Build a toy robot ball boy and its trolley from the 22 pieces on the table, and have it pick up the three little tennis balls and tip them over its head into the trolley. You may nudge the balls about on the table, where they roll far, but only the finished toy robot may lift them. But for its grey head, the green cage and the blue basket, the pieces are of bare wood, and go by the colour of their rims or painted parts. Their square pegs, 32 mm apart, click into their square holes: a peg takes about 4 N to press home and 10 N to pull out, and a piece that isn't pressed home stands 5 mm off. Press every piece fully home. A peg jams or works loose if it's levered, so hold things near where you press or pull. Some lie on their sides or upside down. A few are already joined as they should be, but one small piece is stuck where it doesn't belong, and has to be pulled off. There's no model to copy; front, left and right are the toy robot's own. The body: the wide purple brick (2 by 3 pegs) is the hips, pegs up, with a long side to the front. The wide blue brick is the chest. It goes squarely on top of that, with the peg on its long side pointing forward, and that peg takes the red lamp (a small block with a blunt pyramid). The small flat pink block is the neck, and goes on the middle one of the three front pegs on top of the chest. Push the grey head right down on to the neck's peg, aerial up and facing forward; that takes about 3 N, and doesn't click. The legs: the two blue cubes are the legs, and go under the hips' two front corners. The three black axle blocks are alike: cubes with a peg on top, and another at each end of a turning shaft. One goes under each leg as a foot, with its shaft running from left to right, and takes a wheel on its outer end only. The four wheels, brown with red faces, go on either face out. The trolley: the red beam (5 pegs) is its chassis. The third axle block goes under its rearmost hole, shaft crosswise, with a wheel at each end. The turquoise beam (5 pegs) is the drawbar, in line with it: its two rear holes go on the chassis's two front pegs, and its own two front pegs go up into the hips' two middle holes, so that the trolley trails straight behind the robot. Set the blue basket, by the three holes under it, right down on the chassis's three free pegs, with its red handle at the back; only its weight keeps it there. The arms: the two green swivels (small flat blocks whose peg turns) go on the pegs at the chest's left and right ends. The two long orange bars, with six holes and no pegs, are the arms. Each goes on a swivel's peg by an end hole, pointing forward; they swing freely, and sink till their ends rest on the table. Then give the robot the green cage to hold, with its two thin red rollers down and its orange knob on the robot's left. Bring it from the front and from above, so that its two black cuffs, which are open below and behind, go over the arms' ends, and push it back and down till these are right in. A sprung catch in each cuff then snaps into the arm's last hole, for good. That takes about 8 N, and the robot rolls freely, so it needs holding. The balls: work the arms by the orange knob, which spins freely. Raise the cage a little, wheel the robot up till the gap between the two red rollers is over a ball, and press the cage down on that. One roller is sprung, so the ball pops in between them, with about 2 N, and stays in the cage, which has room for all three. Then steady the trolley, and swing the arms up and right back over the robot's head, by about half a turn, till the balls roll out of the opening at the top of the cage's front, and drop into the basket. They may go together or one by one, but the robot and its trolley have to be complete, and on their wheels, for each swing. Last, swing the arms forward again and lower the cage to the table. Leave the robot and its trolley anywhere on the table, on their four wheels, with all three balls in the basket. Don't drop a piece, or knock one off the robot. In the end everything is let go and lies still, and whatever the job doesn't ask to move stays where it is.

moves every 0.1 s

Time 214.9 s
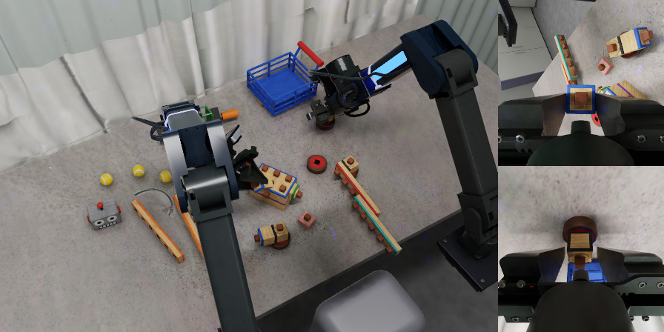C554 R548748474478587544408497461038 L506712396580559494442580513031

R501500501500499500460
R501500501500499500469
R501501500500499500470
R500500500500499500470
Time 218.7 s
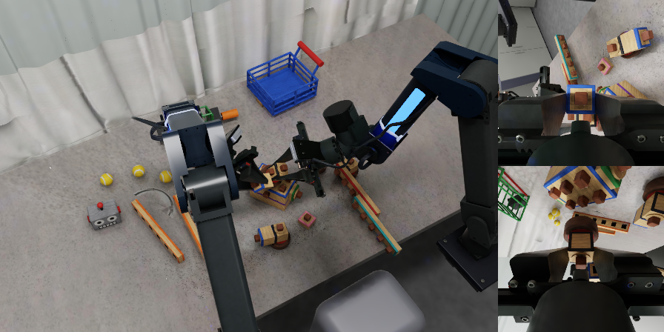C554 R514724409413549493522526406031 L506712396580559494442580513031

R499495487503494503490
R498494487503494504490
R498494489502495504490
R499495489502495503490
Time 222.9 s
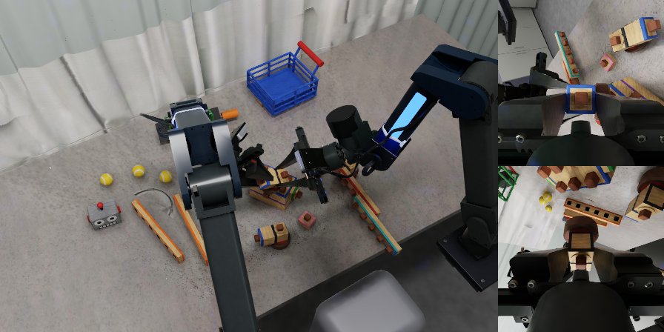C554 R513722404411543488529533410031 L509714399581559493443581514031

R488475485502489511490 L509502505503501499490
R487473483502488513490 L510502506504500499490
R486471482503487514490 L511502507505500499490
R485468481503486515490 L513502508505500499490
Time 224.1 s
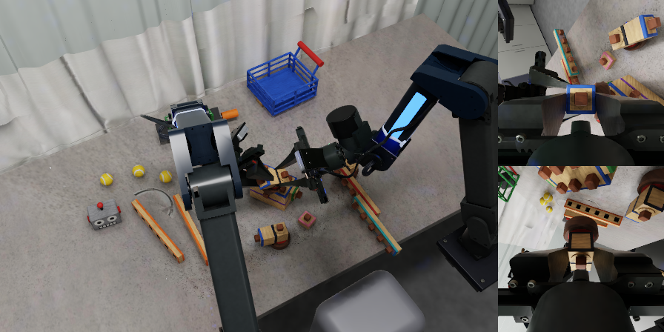C554 R514722404411544488528533410031 L509714399581559495442580515031

R484465478503485516490 L512502506504502497490
R484465478503485516490 L512502506504502497490
R484465479503485516490 L512502506504502497490
R484465478503484516490 L512502506504502497490
R484465478503484516490 L512502506504502497490
R486470481503487513490 L510501505504502498490
R488475484502489511490 L509501504503501498490
R490480487502491509490 L507501503502501498490
R492484490502493507490 L506500503
R494488493501495505490 L504500502501501499490
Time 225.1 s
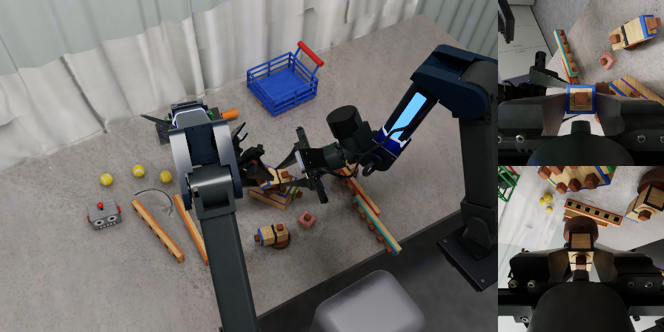C554 R514722404411543488528533410031 L509714399581559495442580515031

R496493496501497503490 L503500500
R499498499501499501490 L501500499500500500490
R501502502500501499490 L499499498
R500501502 L499499499500500500516
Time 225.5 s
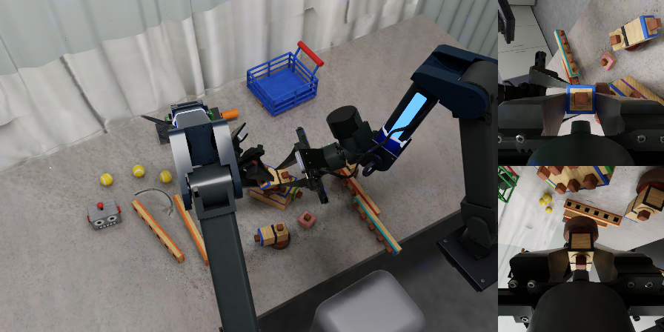C554 R514722404411544488528533410031 L509714399581559495442581514032

L499499499500500500516
L499499500500500501513
hold
L498500499
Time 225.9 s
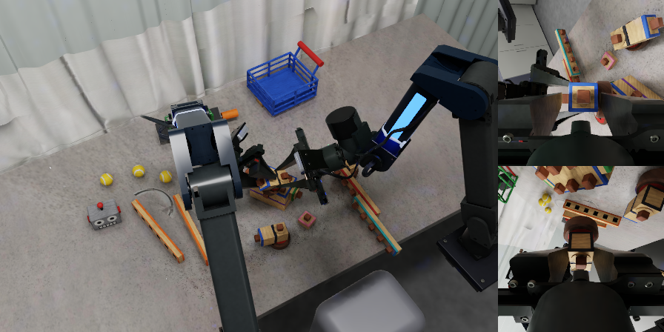C554 R514722404411544488529533410031 L509714399581558495443581514045

hold
hold
L491493500
L482486500
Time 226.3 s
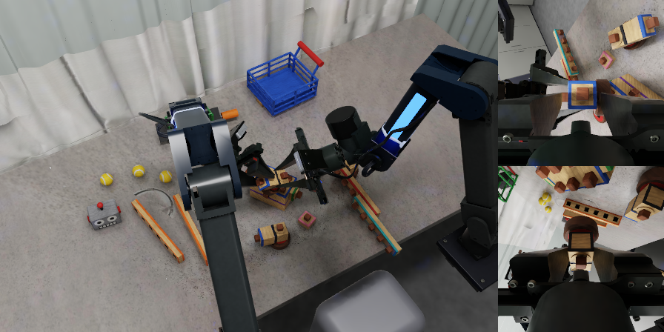C554 R513722404411544488529533410031 L507712400580560495441580515045

L478483499
L479485497
R500502504 L489492496
R499504507499502498490 L497498496
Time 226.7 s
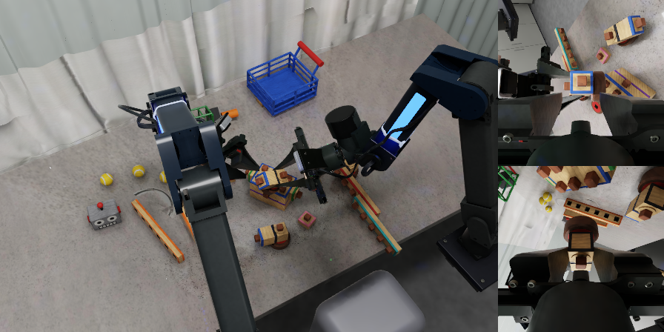C554 R513722404411544488528533410031 L500707400580560496441580515045

R496507520497505493490 L501501497
R494510532494509489490 L501501498
R498510526495508490490 L501501498
R501511525494508488490 L501501498
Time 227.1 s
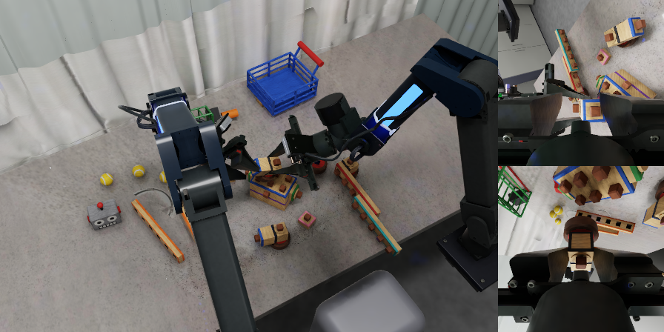C554 R510723413414551492524527407031 L500707399580560495442580515045

R500510530493509487490
R503509538493511485490
R506511536492511484490
R509517534491510483490
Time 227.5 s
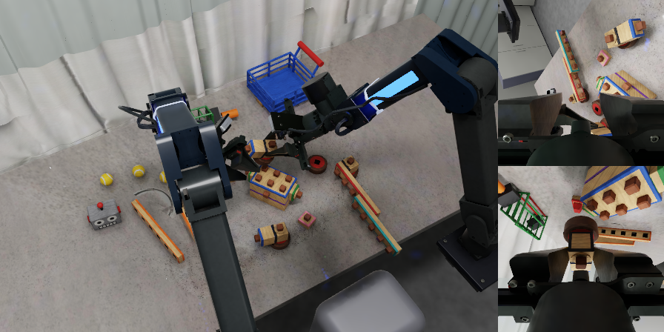C554 R509723427423563498516517403031 L500707399580559495442580514045

R512522533491510483490
R512518520493507487490
R512520517494507488490
R512524522493508487490
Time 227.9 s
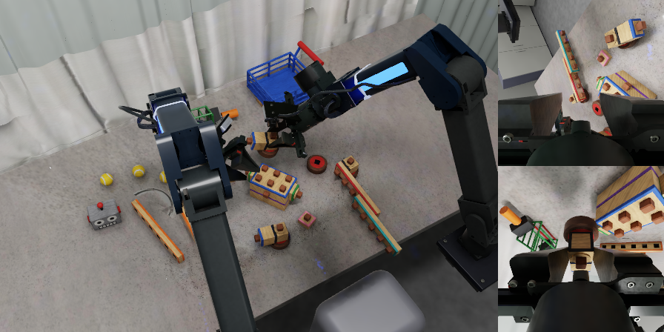C554 R511729436433574499509507401031 L500707399580559495442580514045

R513523522494507488490
R516525520494507488490
R515526518494507488490
R515522514495506489490
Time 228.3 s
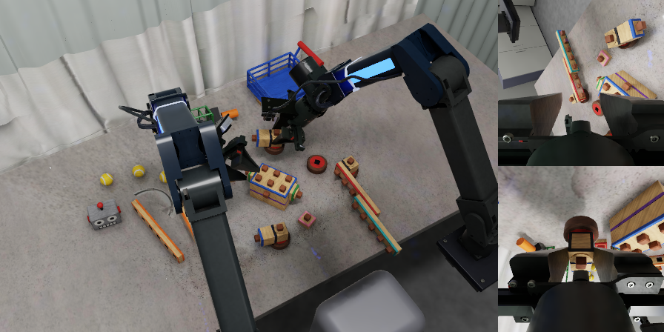C554 R515736444444583500500500400031 L500707399580559495442580514045

R513520509496504492490
R509520506496503494490
R509520505497502494490
R508517503498502496490
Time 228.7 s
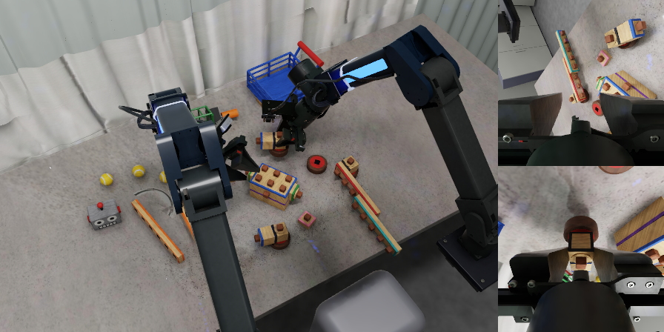C554 R518742446449586499497497400031 L500707399580559495442580514045

R505514502
R503513502
R503511501
R503510501
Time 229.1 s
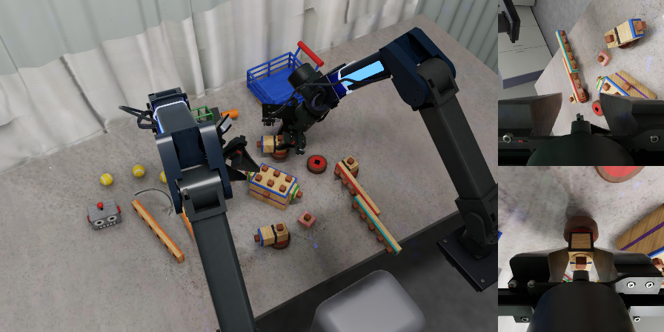C554 R518745446449586498497496400031 L501707399580559495442580514045

R503511501
R504512501
R504509500
R504506500
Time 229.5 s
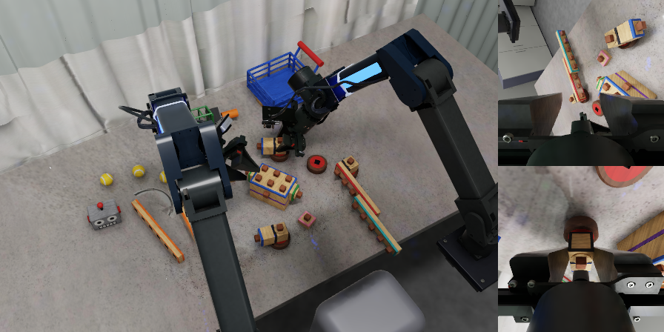C554 R518747447449586499497496400031 L501707399580559495442580514045

R503505500
R504504500
R504505500
R503503500
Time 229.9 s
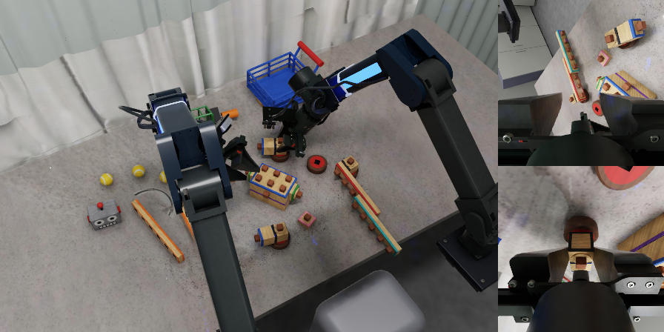C554 R518748447449586499496496400031 L501707399580559495442580514045

R502502500
hold
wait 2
R501501500500500499515
R501501500500500499515
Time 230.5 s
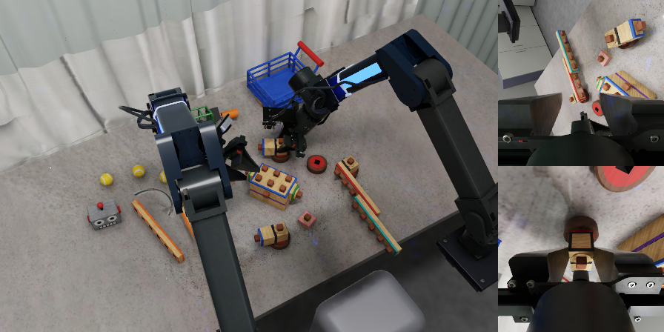C554 R519748447450587499496496400038 L501707399580559495442580514045

R500500500500500499513
hold
hold
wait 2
R506490499
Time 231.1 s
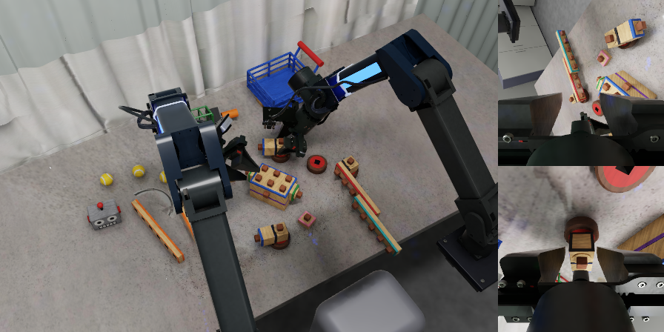C554 R519748446451587498496496400045 L501707399580559495442580514045

R513480499
R519475498500502498500
R522477498499504497500
R527488492498508494522
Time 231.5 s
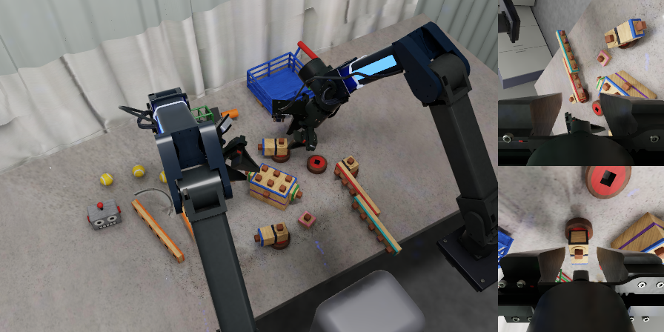C554 R526740445454589499493495400050 L501707399580559495442580514045

R530496489497511491522
R531502488498514490512
R529504489499514490500
R519502494500510494500
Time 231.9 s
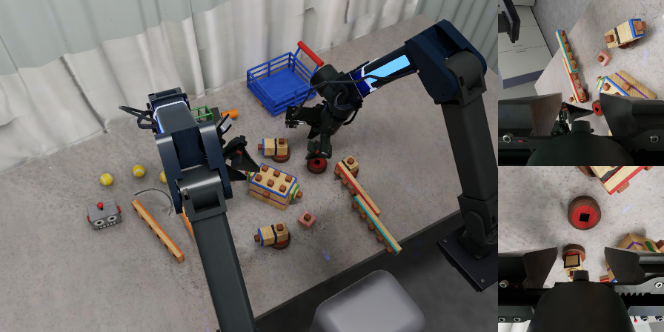C554 R538741440466594502478494403067 L501707399580559495442580514045

R513502496501509495500
R512502496501508496500
R512503496500508496500
R510502498501506497500
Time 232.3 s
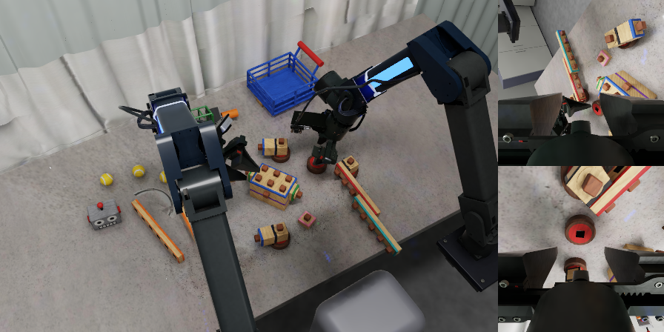C554 R542743437473596505469496405067 L501707399580559495442580514045

R506502500501505498500
R503503501501504499500
R501504501501503499500
R502506499
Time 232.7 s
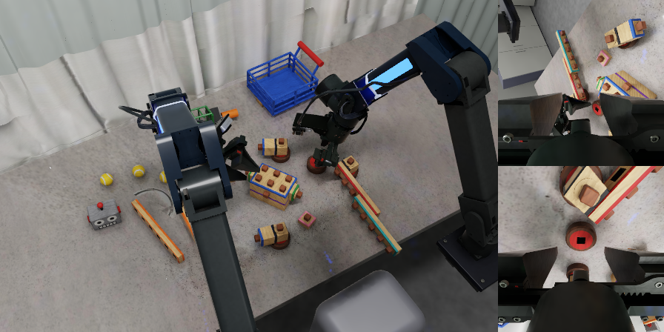C554 R544745437475597506466497406067 L501707399580559495442580514045

R503507498500502499500
R502506500501503499500
R501503501
hold
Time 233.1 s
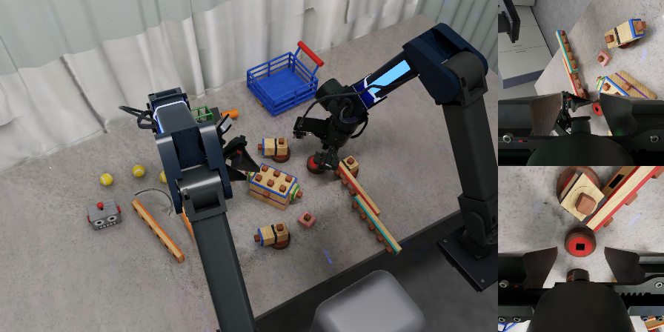C554 R545747436477597507464498407067 L501707399580559495442580514045

hold
hold
hold
R497505502
R496510502
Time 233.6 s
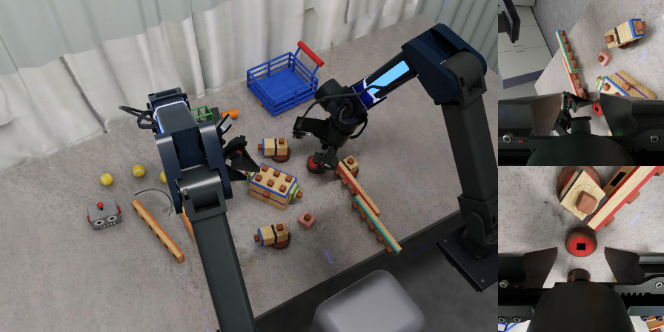C554 R544748436477597507463498407067 L501707399580559495442580514045

R496509502
R497508502
R497507502
R498508501
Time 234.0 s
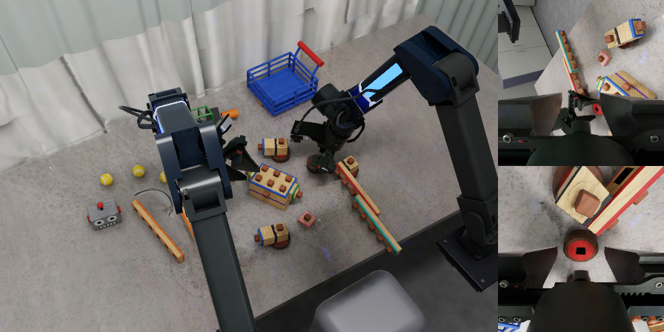C554 R543752437477597507463498407067 L501707399580559495442580514045

R497507502
R498504502
R498504501
R498506501
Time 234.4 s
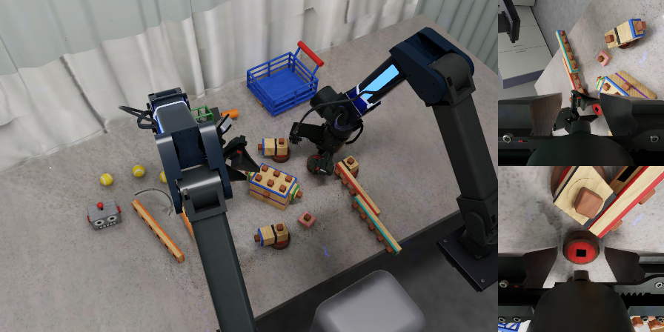C554 R543754437477597507463498407067 L501707399580559495442580514045

R498506501
R499503501
hold
R500500500500500501460
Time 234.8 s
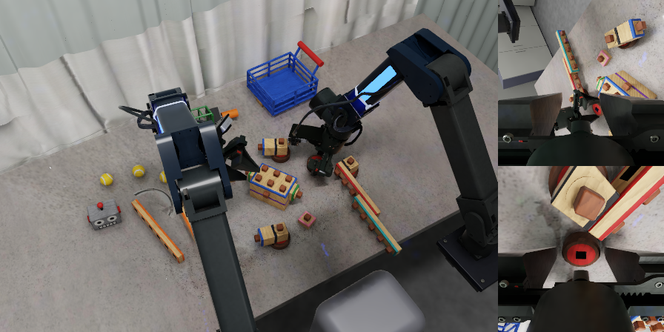C554 R542755437477597508463498407060 L501707399580559495442580514045

R500500500500500500460
R500500500500500500460
R500500500500500500460
R500500500500500500460
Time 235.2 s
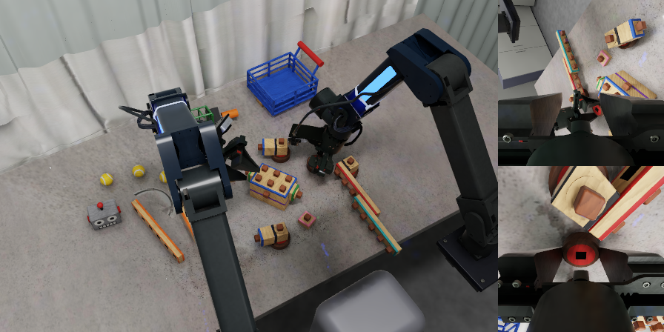C554 R542755437476597508463498407051 L501707399580559495442580514045

R500500500500500500460
hold
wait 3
R499488499499501501490 L499498502504500498523
R498477499 L498495505507500496523
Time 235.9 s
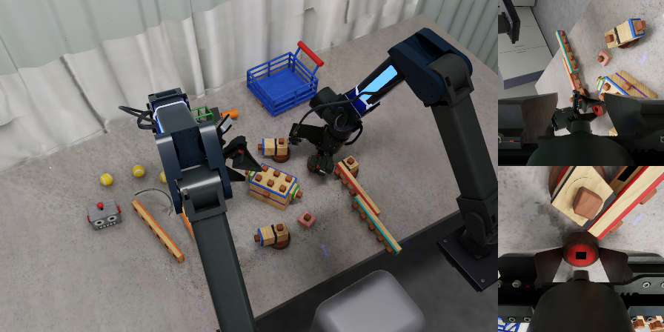C554 R542753437477597507463498407051 L500707399581559495443580516061

R492471498496504504490 L496492507509500495512
R488473495494506506490 L496490508510500495500
R483479491491509507490 L496491506510500495500
R480482490489511509490 L497491506510499495500
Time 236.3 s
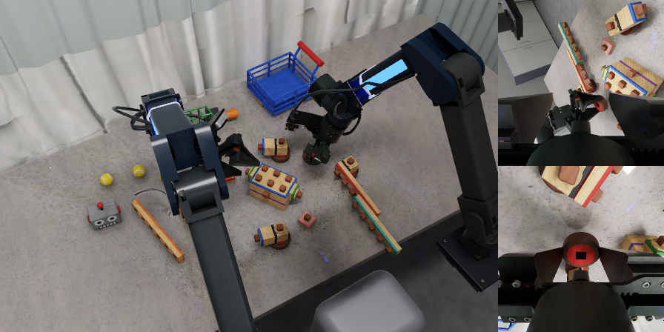C554 R537744435470595503455488411051 L499705401584555501447581525067

R477483489487512510490 L496490506510499495500
R477483490486513510490 L496489507511499496500
R476482490486513509490 L496488507511499496500
R477481489485513509490 L495488507511499496500
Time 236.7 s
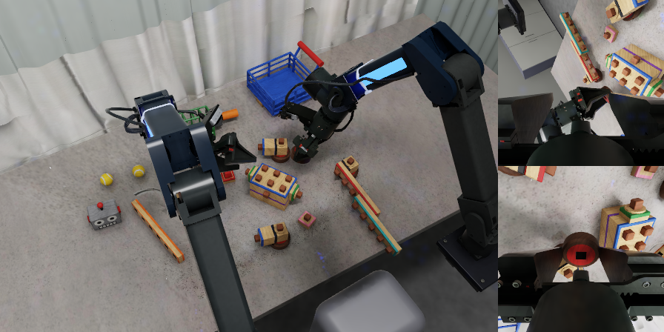C554 R529738432459591493444469423051 L497703402586551507450580534067

R478480488484512509490 L495489507511499496500
R478480488484512508490 L495489506511499497500
R479479489484512507490 L495488506511499497500
R479478488483511507490 L495488506511499497500
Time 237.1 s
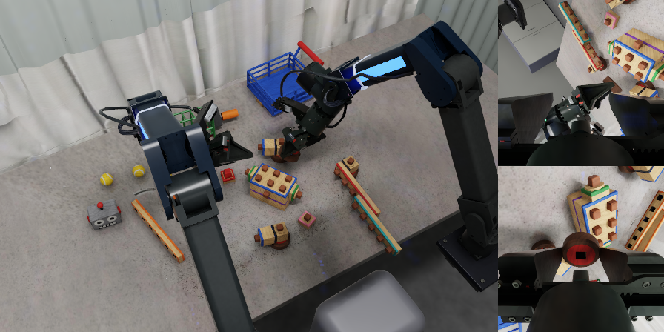C554 R520730428450584482437450441051 L495700404587547513452577543067

R480477488483511507490 L494488506511499496500
R480476488482510506490 L494488506511499497500
R481475488482510505490 L494488506511499497500
R482475487482510505490 L494488506511499497500
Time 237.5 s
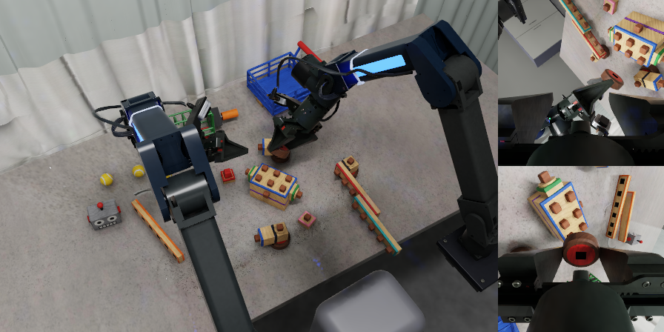C554 R513722424441576472434435463051 L493698405589542519454573551067

R484476486481509504490 L494487506511498497500
R484474488481508504490 L495487506511498497500
R484473488481508504490 L495488506511499498500
R485473487480507503490 L496490505510499498500
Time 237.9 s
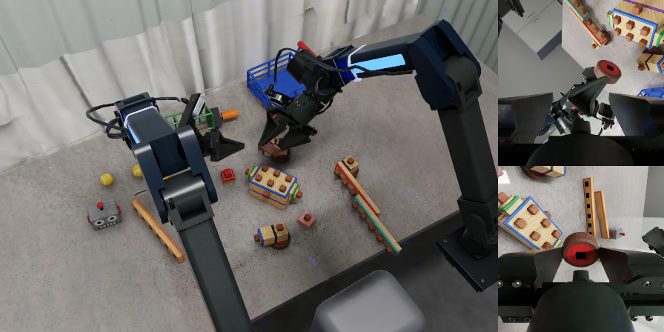C554 R507712420435565462434426487051 L492695407589538525455568559067

R486472487480507502490 L497491505509498498500
R487472487480506502490 L498492505508498498500
R492482491487504501490 L499493505506499499500
R493482492488503501490 L500495504505499499500
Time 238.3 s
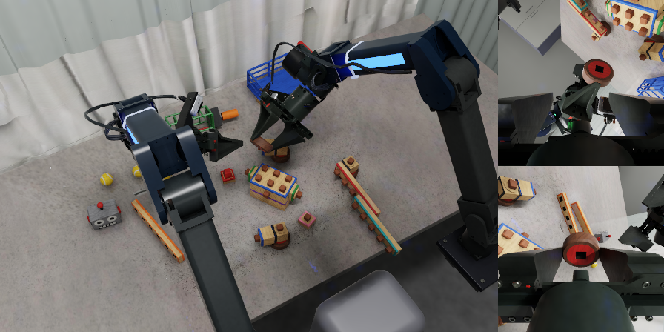C554 R503704417431556454434425508051 L491694408589535528455564563067

R493482493488503500490 L502495504504499499500
R493480492488502501490 L503495504504499499500
R496487494492501501490 L503495503502499498500
R497489496493501501490 L503496503
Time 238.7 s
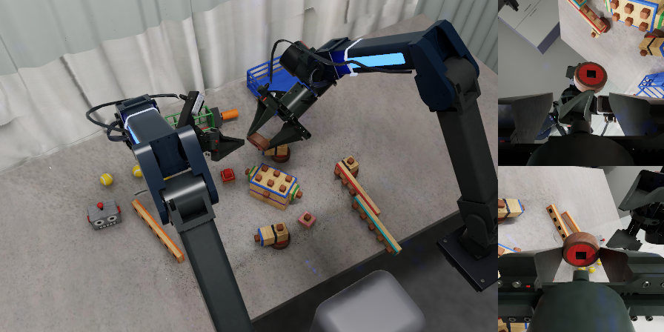C554 R501699415430550449434427519051 L492693408589534529455562564067

R497489496494501501490 L503497503
R496488496494501501490 L503497503502499499500
R496489496494501500490 L503496503
R497488496494500501490 L502496503
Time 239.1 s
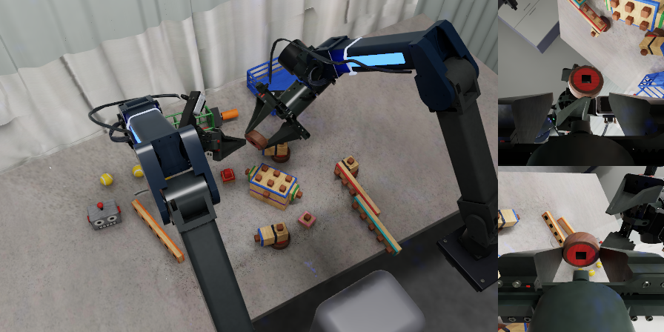C554 R500696414429546447434429526051 L493694409589534530455562564067

R497489496494500501490 L503496503
R498491496495500501490 L503497502
R498494497 L502496502
R499496498 L501496502
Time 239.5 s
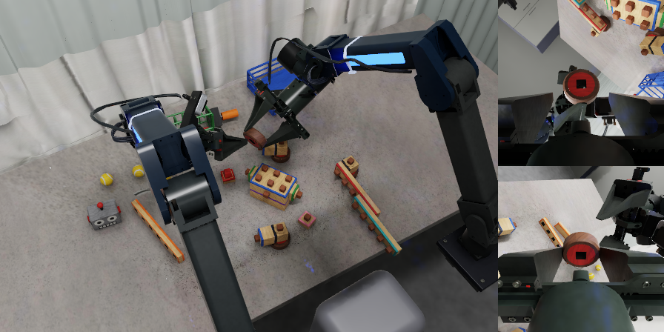C554 R499694414429543445435430530051 L493694409589534530455562564067

R499497499 L500496502
R499497499 L500496502
R500497500 L501495502
R499497499 L500496501
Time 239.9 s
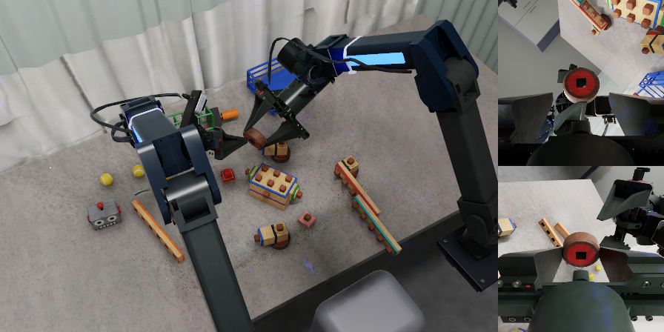C554 R499694413429543445435430530051 L494693409589533531455562565067

R500498500 L500498501
hold
hold
hold
hold
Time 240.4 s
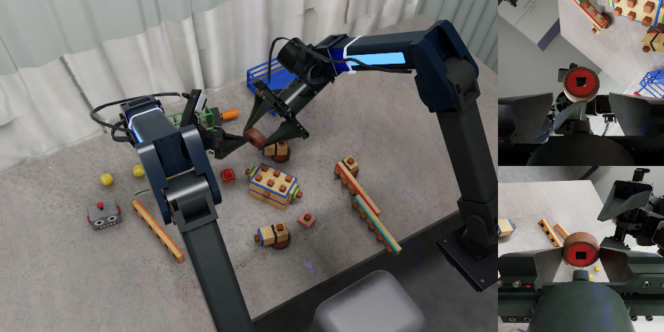C554 R499693413429543445435430530051 L494693410589532531455562565067

L505502502
L510504504
L514505505
L513504505
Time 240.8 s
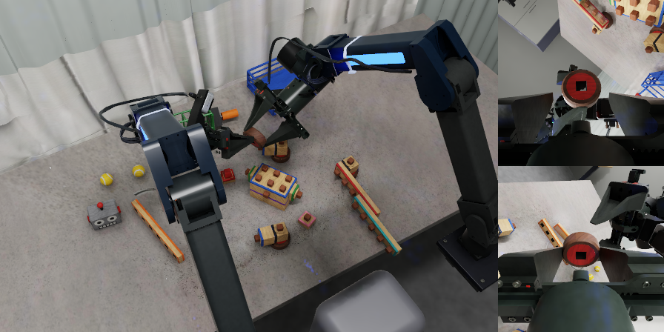C554 R499693413429543445435430530051 L497694411590533531455562565067

L507502504
L506502503
L506503502
L508503502
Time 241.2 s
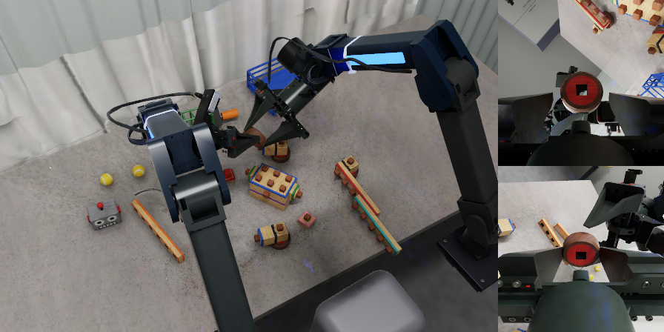C554 R499693413429543445435430530051 L500695412590532531455562564067

L506502502
L506503503
L506503503
L505503502
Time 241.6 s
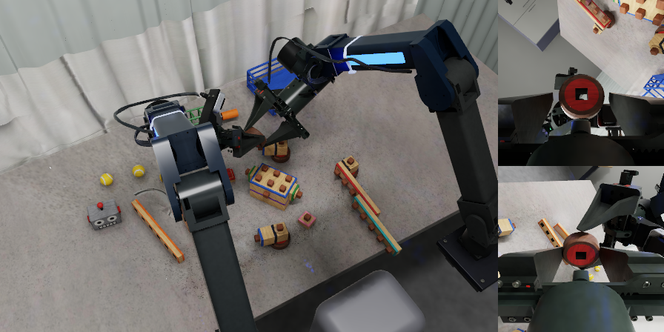C554 R499693413429543445435430530051 L502696413590532531456562564067

L503501501
hold
L500500500500501500460
L500501500500501500460
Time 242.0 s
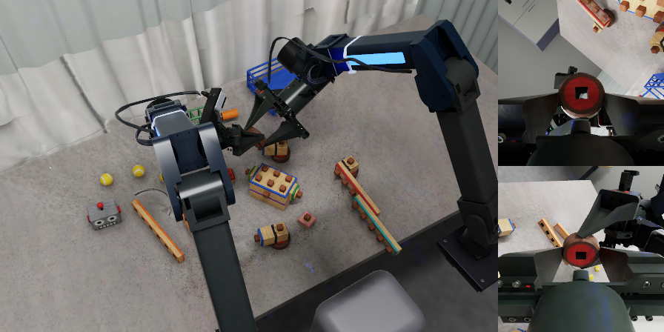C554 R499693413429543445435430530051 L503696413590532531455562565052

L500502499500500500460
L500502499499500500460
L500501499499500501460
L500501499499500501460
